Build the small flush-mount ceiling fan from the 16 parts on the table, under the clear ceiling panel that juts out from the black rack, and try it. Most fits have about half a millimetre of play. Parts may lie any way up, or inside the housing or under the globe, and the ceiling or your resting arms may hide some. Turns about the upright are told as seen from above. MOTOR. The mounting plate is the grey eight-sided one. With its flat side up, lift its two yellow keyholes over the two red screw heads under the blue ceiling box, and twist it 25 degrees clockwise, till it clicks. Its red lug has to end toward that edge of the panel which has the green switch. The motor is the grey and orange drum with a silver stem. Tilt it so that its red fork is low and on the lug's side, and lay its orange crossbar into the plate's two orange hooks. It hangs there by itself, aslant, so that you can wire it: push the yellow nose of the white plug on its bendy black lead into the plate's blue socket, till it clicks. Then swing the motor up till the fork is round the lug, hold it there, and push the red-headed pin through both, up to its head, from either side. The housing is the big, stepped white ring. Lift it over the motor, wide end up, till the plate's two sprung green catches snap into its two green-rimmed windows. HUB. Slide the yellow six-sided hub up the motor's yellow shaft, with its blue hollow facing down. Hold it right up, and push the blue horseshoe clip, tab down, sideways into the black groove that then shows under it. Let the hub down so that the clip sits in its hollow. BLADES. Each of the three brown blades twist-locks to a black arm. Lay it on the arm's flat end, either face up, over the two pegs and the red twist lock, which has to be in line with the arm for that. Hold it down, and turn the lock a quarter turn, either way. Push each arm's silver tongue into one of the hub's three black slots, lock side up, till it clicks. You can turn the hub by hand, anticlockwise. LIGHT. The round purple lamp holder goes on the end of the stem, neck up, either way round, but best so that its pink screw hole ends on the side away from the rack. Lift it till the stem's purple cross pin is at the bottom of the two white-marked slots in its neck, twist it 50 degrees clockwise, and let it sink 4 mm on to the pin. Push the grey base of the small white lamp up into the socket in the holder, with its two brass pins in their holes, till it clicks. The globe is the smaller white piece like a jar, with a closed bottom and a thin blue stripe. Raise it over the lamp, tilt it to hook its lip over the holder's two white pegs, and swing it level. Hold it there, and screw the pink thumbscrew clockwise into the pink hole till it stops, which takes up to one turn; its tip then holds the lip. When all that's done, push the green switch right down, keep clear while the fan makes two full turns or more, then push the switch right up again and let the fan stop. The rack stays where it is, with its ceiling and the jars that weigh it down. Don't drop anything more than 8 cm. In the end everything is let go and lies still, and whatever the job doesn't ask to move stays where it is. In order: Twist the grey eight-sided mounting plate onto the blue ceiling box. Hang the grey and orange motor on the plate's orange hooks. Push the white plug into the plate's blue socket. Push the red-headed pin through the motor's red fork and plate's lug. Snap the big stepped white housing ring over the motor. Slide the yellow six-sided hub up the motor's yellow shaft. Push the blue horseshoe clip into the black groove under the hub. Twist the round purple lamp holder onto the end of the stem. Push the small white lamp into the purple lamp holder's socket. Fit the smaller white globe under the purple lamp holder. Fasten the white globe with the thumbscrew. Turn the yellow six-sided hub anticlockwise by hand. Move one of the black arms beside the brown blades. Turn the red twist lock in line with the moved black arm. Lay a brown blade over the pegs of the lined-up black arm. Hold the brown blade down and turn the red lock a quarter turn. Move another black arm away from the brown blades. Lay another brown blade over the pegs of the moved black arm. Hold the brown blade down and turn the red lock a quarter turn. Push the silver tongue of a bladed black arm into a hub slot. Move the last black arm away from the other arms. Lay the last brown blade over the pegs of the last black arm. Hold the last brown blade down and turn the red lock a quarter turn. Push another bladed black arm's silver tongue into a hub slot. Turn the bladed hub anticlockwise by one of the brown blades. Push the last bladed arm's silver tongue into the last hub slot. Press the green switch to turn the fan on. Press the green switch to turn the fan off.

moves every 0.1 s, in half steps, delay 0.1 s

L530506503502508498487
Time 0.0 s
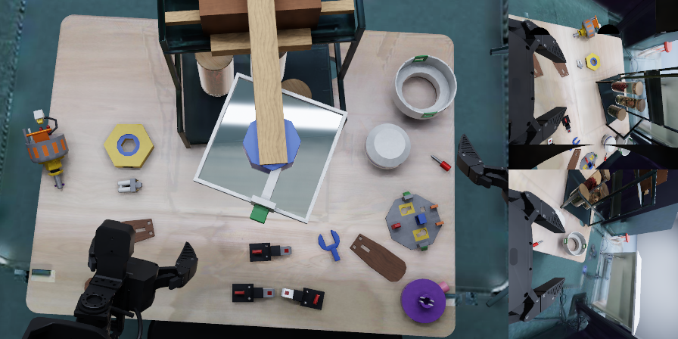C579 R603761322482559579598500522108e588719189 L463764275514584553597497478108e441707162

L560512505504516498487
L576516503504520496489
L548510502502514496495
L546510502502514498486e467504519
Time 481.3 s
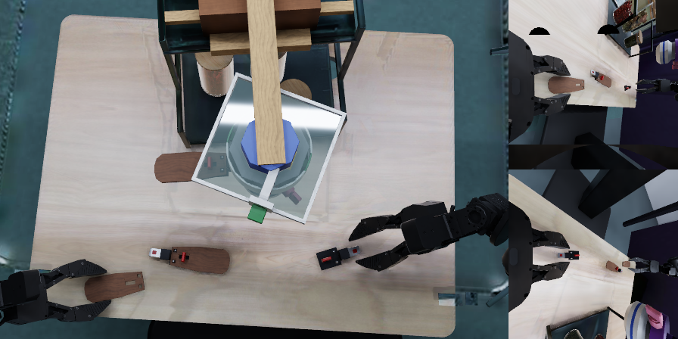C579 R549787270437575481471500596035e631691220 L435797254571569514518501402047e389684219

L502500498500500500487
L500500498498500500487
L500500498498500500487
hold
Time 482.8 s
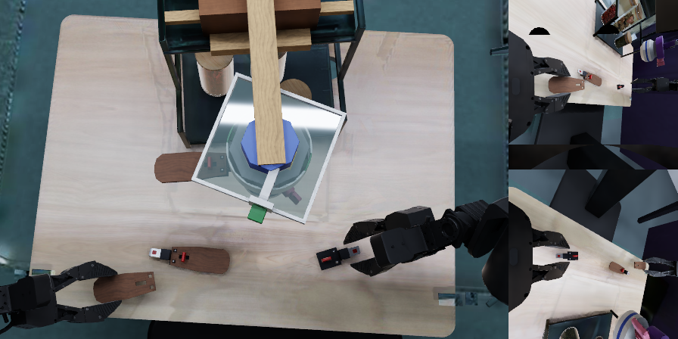C579 R547783268453587487472499596035e633688220 L443786253570570516518505402045e384669218

R460504494503500484500 L580488496
R472502497502500490500 L552488500
R482498495 L552490502504500500490
L560496503
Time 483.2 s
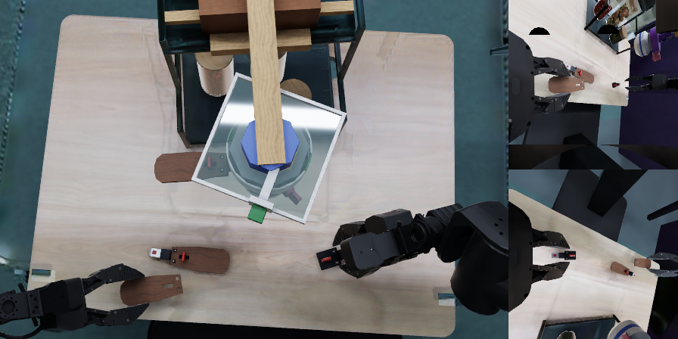C579 R542784267461591488472500596035e630691222 L455785252569570517518505402045e383668218

L582488502
L554490504
L554492504
L562500505502500502490
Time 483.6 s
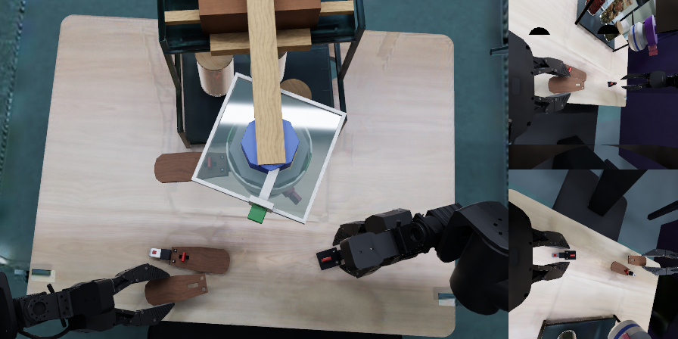C579 R542784267461591488472500596035e630691222 L466784252569571517518506402045e384669219

L586494506
L558492505
L554494508502498496490
L560500509
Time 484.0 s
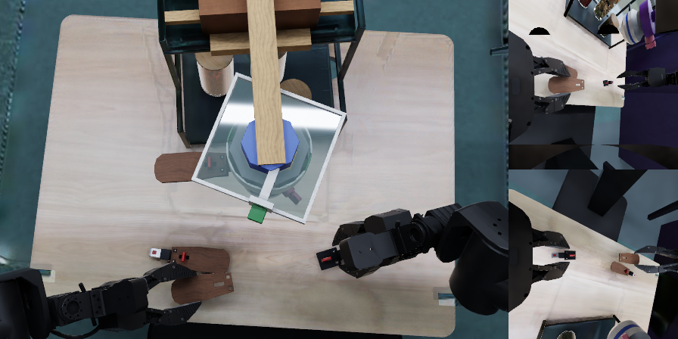C579 R542784267461591488472500596035e630692222 L478784253568571518518507402045e385674219

L582496506
L554494508
L554496508500498498490e514534493
L563502511e522546493
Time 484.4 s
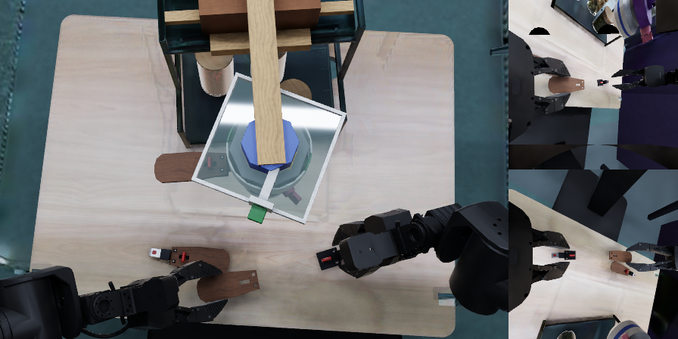C579 R542784267461591488472500596035e630692222 L489785254568571518519507402045e388680220

L582498508498496496490
L550498508
L550500510
L563504513500496500490
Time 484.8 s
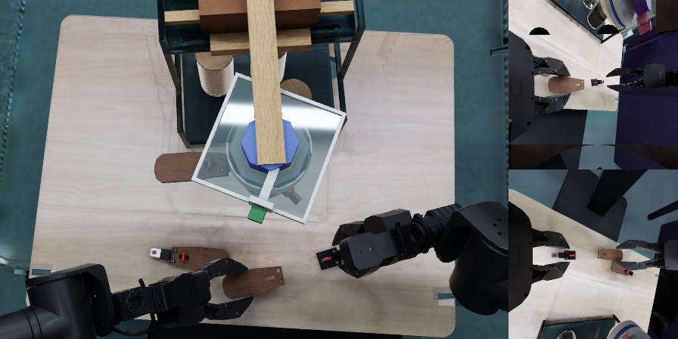C579 R542784267461591488472500596035e630692222 L501786255568571519521506402045e392689220

L575500515498496498490
L552498508
L541502512498496498490
L537508512498496498490
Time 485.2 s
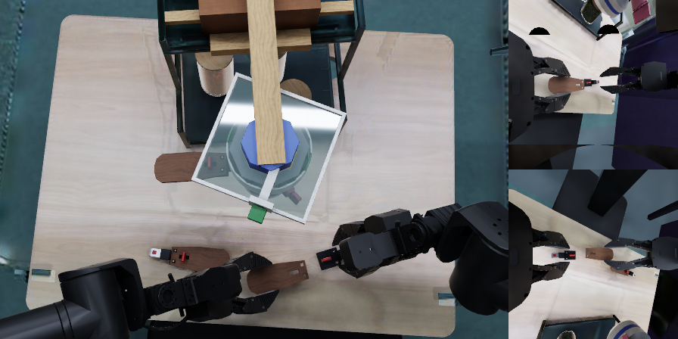C579 R542784267461591488472500596035e630692222 L512786258568571519523504403045e398696221

L535506514498496496490
L525508513498496498490
L521506511498496500490
L518504509
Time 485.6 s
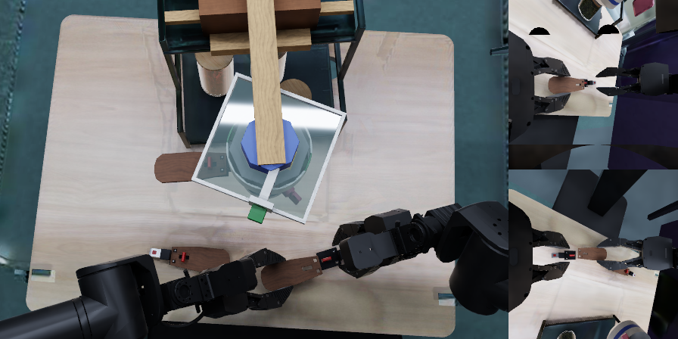C579 R542784267461591488472500596035e630692222 L518788259568570520526502403045e402701222

L514502509498498498490
L510504508
L510502510
L512502507500498500490
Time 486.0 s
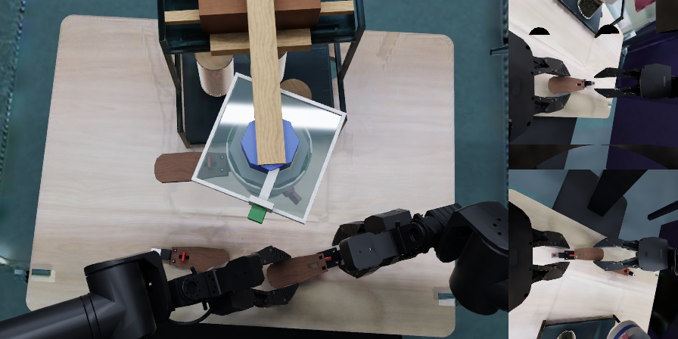C579 R542784267461591488472500596035e630692222 L520788260568570519527501404045e404703222

L512502507e512512493
L508502506
L504502502
hold
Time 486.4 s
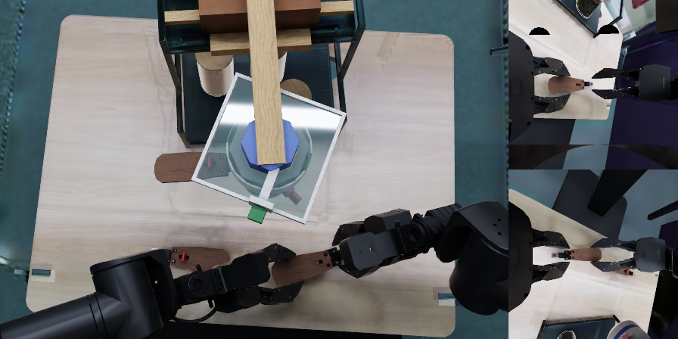C579 R542784267461591488472500596035e630692222 L522788261568570520527501404045e406705222

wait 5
L508502504500498498490
L514504505
L514506505500500498490
L508504504
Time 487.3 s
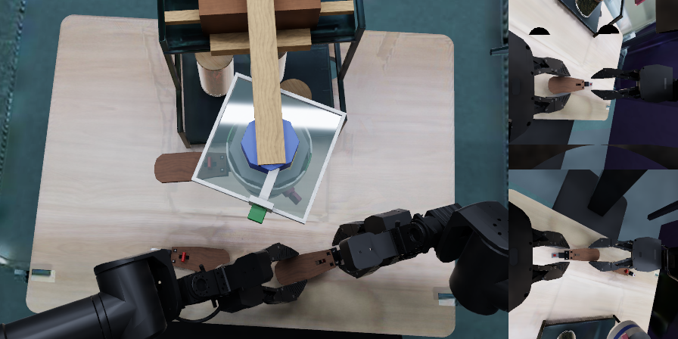C579 R542784267461591488472500596035e630692222 L524789262569570520528500404045e407706222

L506504504
L508502502500502498490
L510504502
L508506502
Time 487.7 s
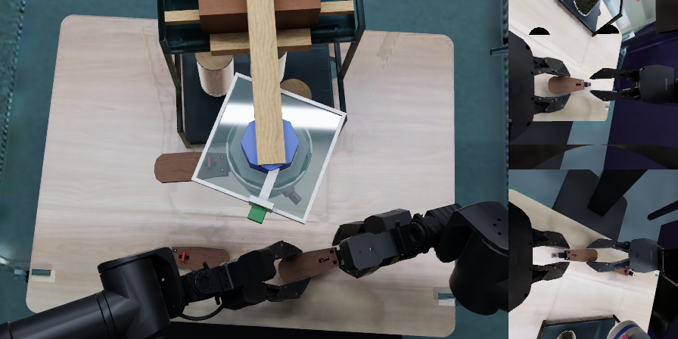C579 R542784267461591488472500596035e630692222 L525790263569569520528500404045e408707222

L510504502502500498490
L506502500
hold
L500502496
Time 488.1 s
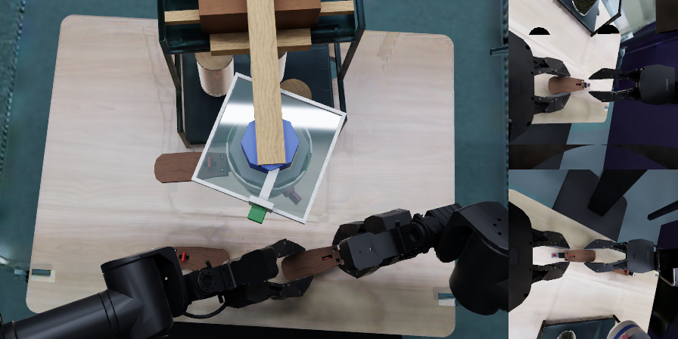C579 R542784267461591488472500596035e630692222 L527790264570568521528501404045e409708222

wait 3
L502500496
hold
hold
L500504498
L500508498
L500510500
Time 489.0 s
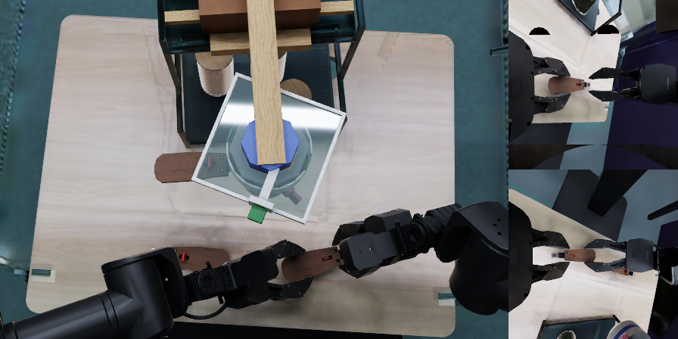C579 R542784267461591488472500596035e630692222 L527791263570568521528501404045e410708222

L500510498
L500510498
L500510498
L500510498
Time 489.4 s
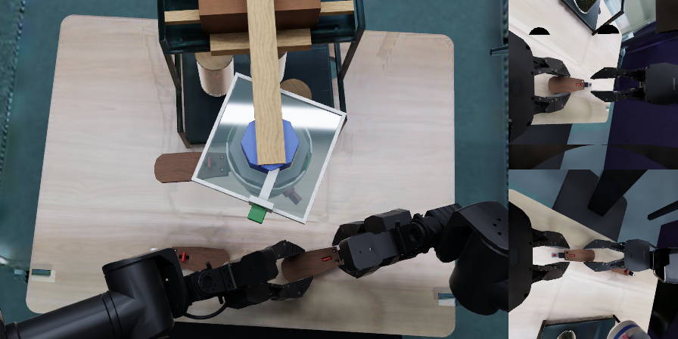C579 R542784267461591488472500596035e630692222 L527793263570568521528501404045e410708222

L500510498
L500510498
L500510498
L500510498
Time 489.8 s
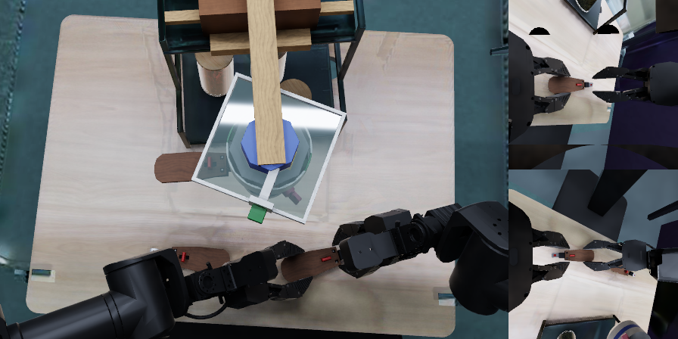C579 R542784267461591488472500596035e630692222 L527795263570568521528501404045e411709222

L500508498
L502506498
L502502498
hold
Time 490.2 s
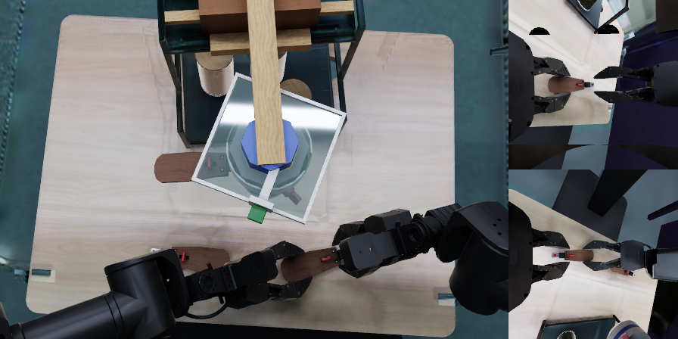C579 R542784267461591488472500596035e630692222 L527796263570568521528501404045e412709222

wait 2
R488520497500500500492
R478534493500500500492
R481530489500500500493
R486524491500500500491
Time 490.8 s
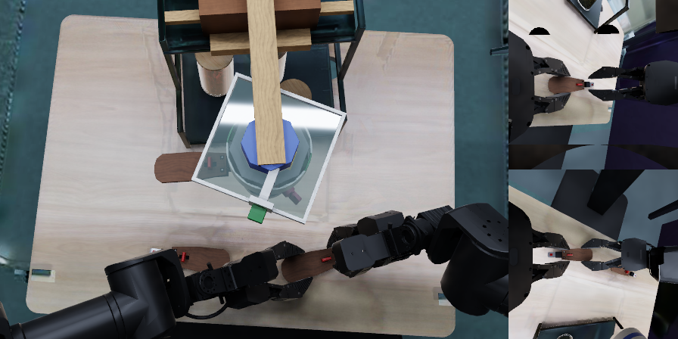C579 R539787267461591489472500596030e628694223 L527796263570568521528501404045e412710222

R490526494500500500493
R488526493498500500494
R494518494
R496514498 L500500500500500500514
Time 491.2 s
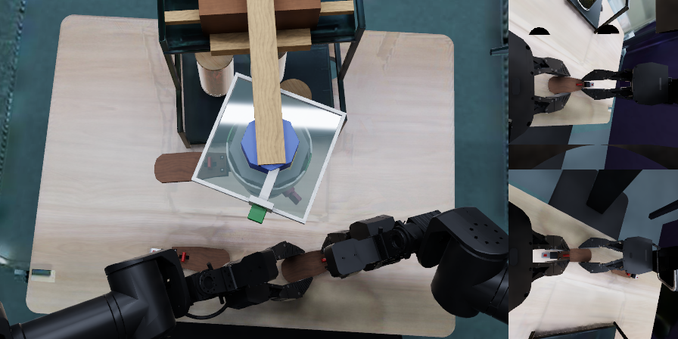C579 R537792266461591488472500596022e625697223 L527796263570568521528501404045e412710222

R500516500
R500516498
R502514498 L500500502500500500496
R502512498 L500500502500500500492
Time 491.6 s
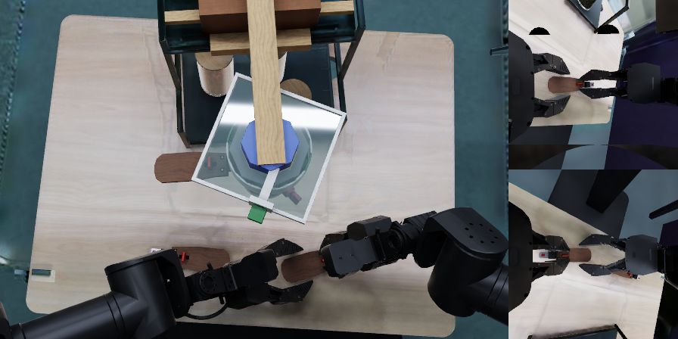C579 R537794266461591488472500596022e624698223 L527796263570568521528501404056e412710222

R502508498 L500504502500500500493
R500504498 L498508502
L500506502
hold
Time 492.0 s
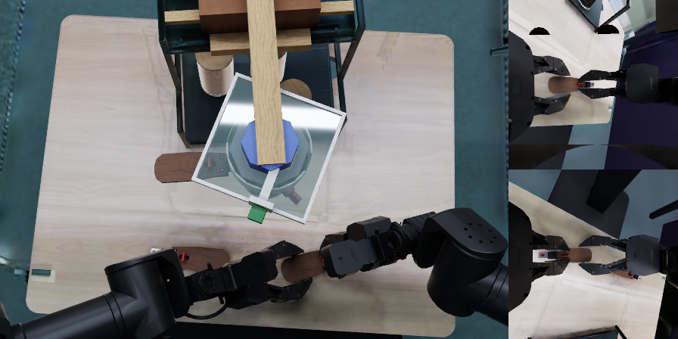C579 R537795266461591488472500596022e624698223 L527797263570568520528500404049e412710222

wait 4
R500502500
R500504500
R500506500
R500506500
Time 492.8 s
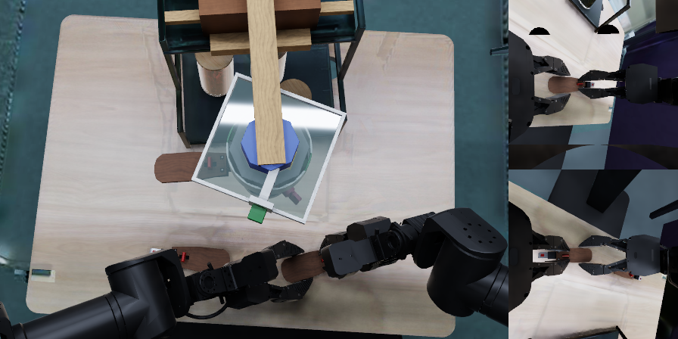C579 R537796266461591488472500596022e624698223 L527797263570568520528501404049e412710222

R500506500
R500506498
R500500500
R500500500
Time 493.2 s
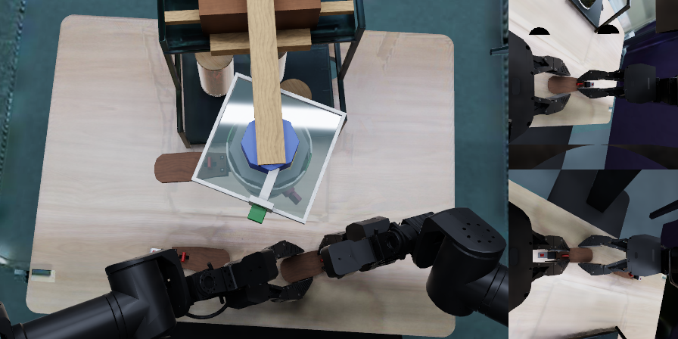C579 R536796266461591488471500596022e623698223 L527797263570568521528501404049e412710222

R500498500
R502496500
hold
hold
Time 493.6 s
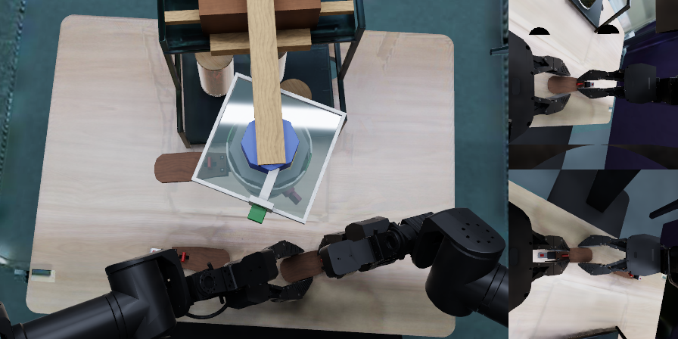C579 R536796266461591488472500596022e623699223 L527797263570568521528501404049e412710222

hold
R502500500500500500487
R502500500500500500487
R500500500500508500482
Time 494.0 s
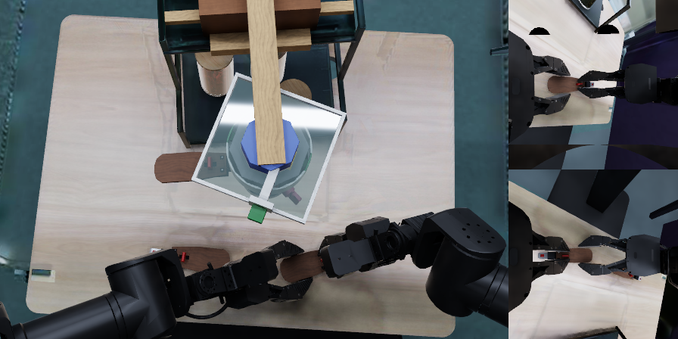C579 R536796266461591488472500596015e623698223 L527797263570568521528501404049e412710222

R500500500500516500489
R500500498500528502495
R500500498500536502495
R500500496500540500495
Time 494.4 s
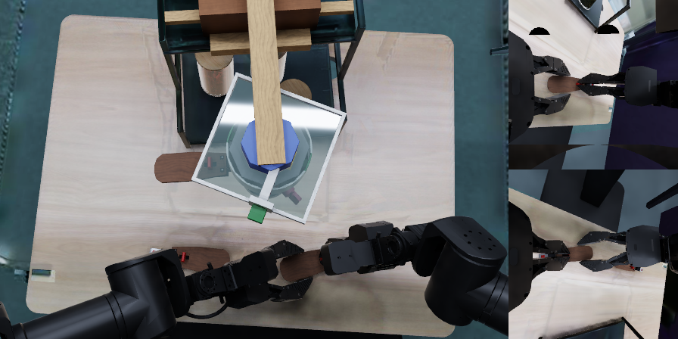C579 R536796266459591495486499599006e624699220 L527797263570568521528501404049e412710222

R500500496498540500495
R498500496498540500495
R498500496500540500495
R498500496500540502495
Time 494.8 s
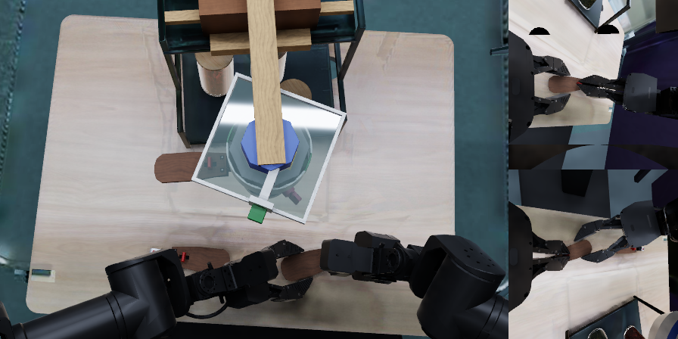C579 R537796266460591507515499599006e622702212 L527797263570568521528501404049e412710222

R498500494498540502495
R498500494498540502495
R498500496498540500495
R498500496498540500495
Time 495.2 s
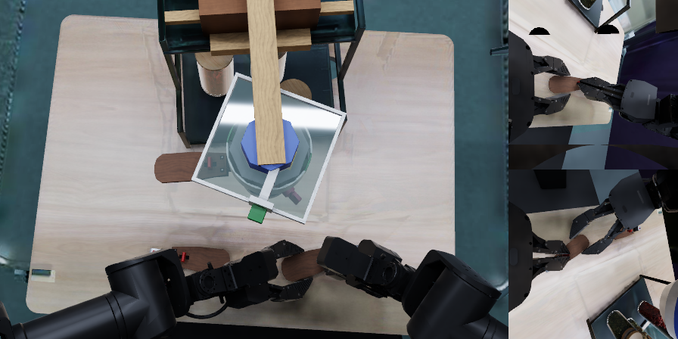C579 R537796266463591518542499591006e617707202 L527797263570568521528501404049e412710222

R498500496500542502495
R498500494500542502495
R496500492498542502495e446520446
R496500494498540502495e442518449
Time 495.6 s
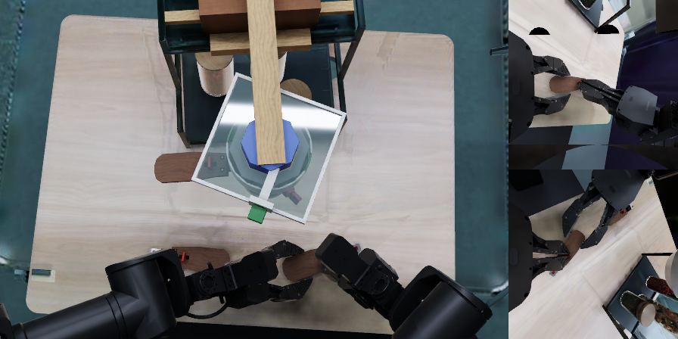C579 R537796267470591529567498575006e607712190 L527797263570568521528501404049e412710222

R496500496498540502495
R498500496498542502495
R498500496498542502495
R498500496500542502495
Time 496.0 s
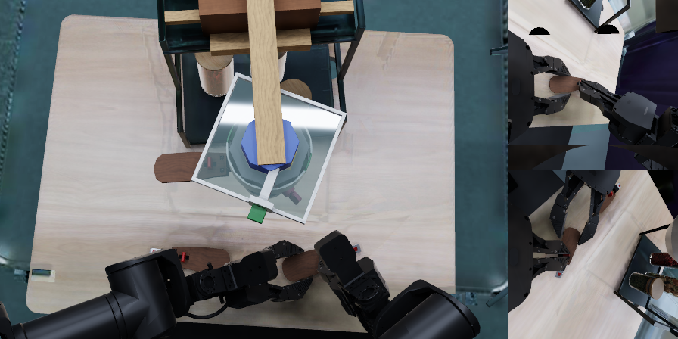C579 R537796266479591535585499553006e593715180 L527797263570568521528501404049e412710222

R498500496500542502495
R498502494498540502495e439496469
R498502496498540502495e447496478
R500502498498524502495
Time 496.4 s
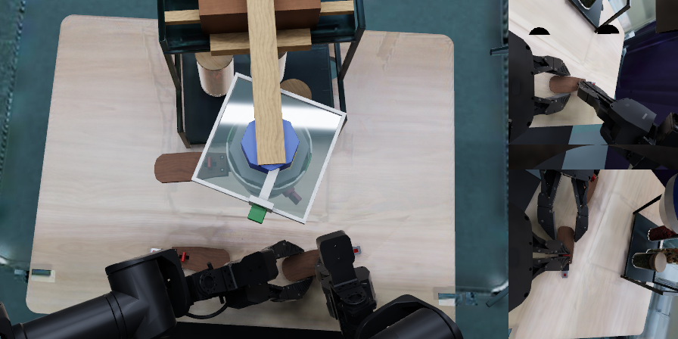C579 R537796266490591540596499526006e579715172 L527797263570568521528501404049e412710222

R498502498500508502495
hold
hold
hold
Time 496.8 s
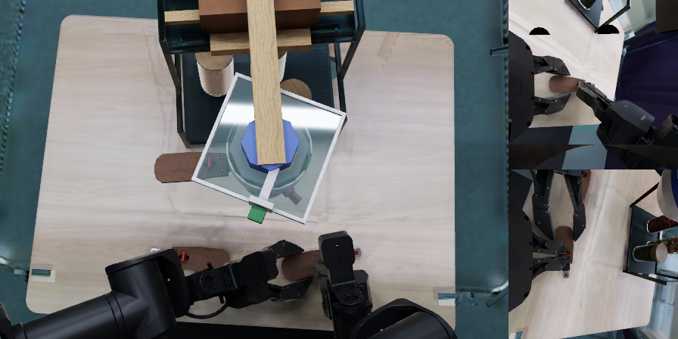C579 R537796266492591540598500520005e576714171 L527797263570568521528501404049e412710222

hold
R500500502500500500514
R500498502500500500506
R500490500500500500512
R500482498500500500507e522502507
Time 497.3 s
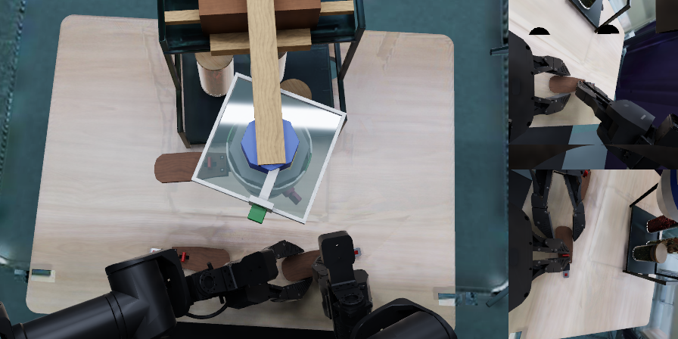C579 R537796266492591540598500520012e576714171 L527797263570568520528501404049e412710222

R502452492500502500505e524500501
R506428490
R502448494
R500482498
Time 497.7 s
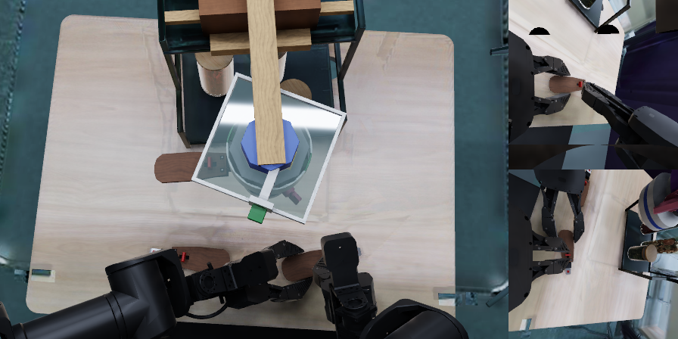C579 R537786264492591541598500519017e578714170 L527797263570568520528501404049e412710222

hold
hold
hold
L500500500500500500511
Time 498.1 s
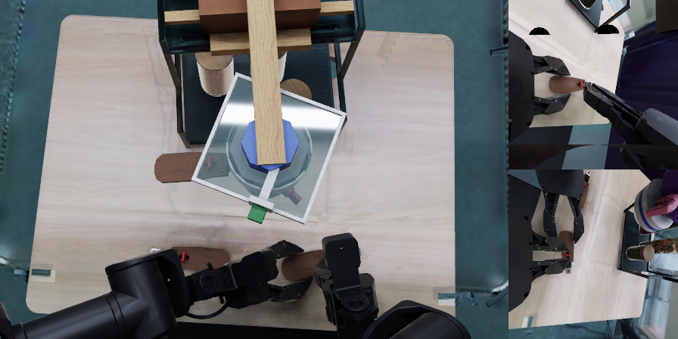C579 R537785264492591541598500519017e578714170 L527797263570568521528501404049e412710222

L500500500500500500511
L500500500500500500509
hold
hold
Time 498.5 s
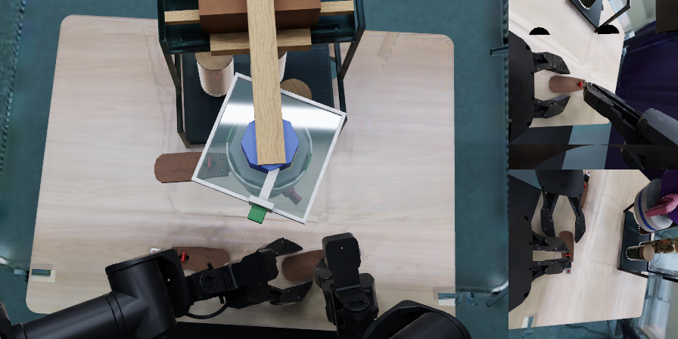C579 R537785264492591541598500519017e578714170 L527797263570568521528501404059e412710222

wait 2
L492472498
L486442497
R488502501504488504536 L470432501498502496485
R478504501508478508536e581498520 L460436504494502494485
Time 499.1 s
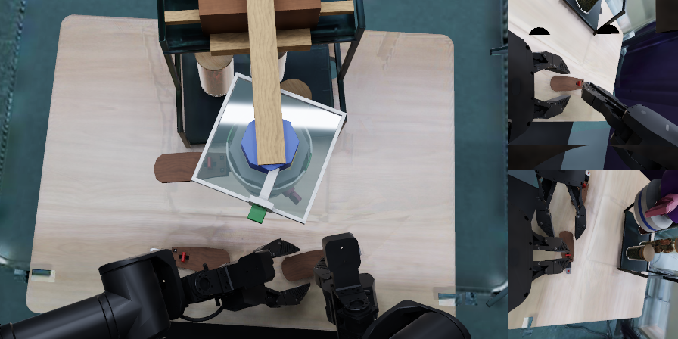C579 R537785264491591541598501520021e580714170 L525790262570568519527499404058e408706222

R480506499508478508528e587496524 L454450506494502496488
R484508499506478506525 L454450504494504492475
R474506499506476508517 L448450502492504492478
R474504501508476508513 L440454507490502494484
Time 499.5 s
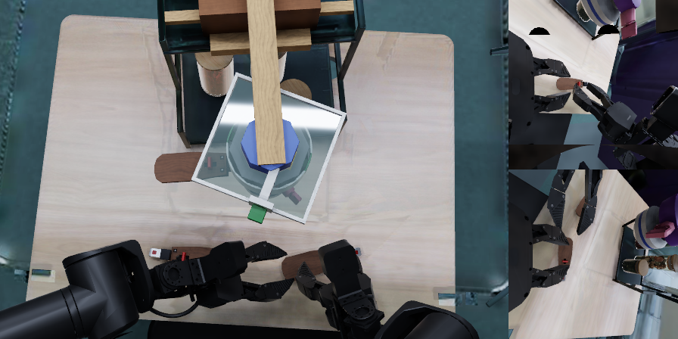C579 R532786264479588543594506535058e593713174 L516780261574566514525492403036e399697222

R488504501506486502505 L464466506494502494494
R484506499506486502500 L462468506496502494481
R472504499508480508500 L452460502492502492482
R472506499508476508500 L438454509492502494487
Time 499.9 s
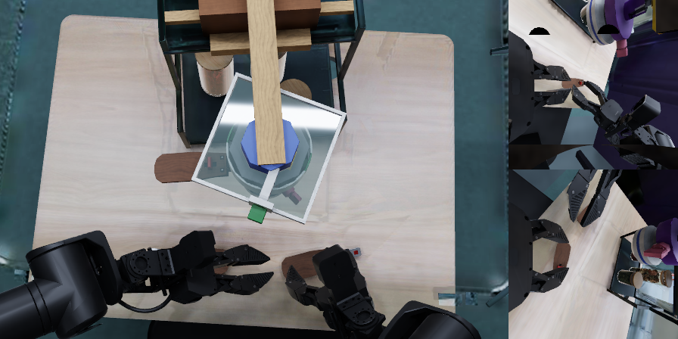C579 R527786264469584545588508546066e600712177 L507772261577563508523484404015e392688222

R486506499504486502500 L464470506
R482504501504486504500 L464468508498502496494
R472502499506480508500 L454456504494504494495
R472504501508478506500 L438454511494502494500
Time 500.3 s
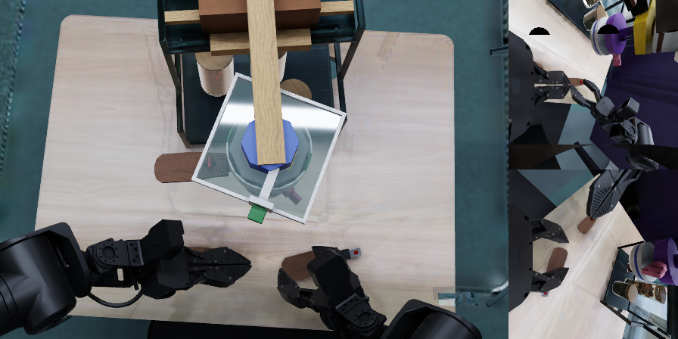C579 R522786264460580544582510557066e605711181 L499765262580560504520479405001e388679222

R484504499506486504500 L464470508
R482504499506486504500 L460474508498502498500
R476504499508480506500 L452460506496504496500
R470504499508476508500 L437454515496502496500
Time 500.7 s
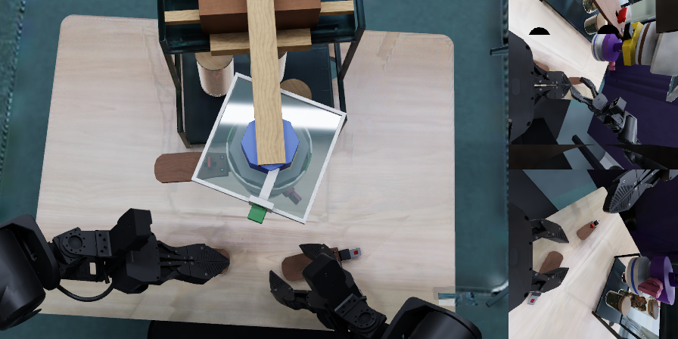C579 R516786264451576542574510567066e609710184 L490757262582557500518474405000e384669222

R484506501504486504500 L460472512
R482506501506486504500 L460474510498500498500
R472502499508480506500 L452460506494502494500
R472506497508478506500 L436458511494502496500
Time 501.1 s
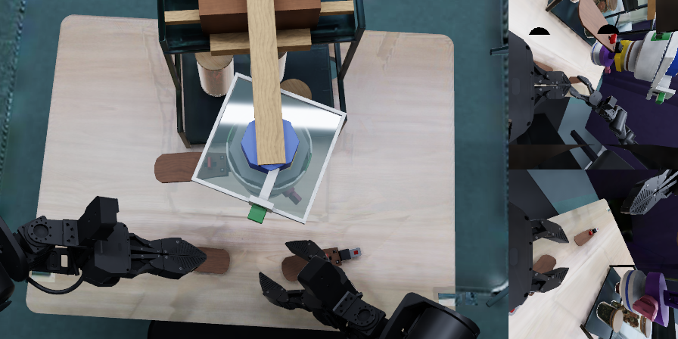C579 R511786264442572539564510576066e611710189 L481749263584554497516470406000e382660222

R484504501506486504500 L460474512
R484506501504486504500 L461472514500502498500
R474504499506480508500 L453458514498502494500
R470506501510478508500 L439454523498500496500
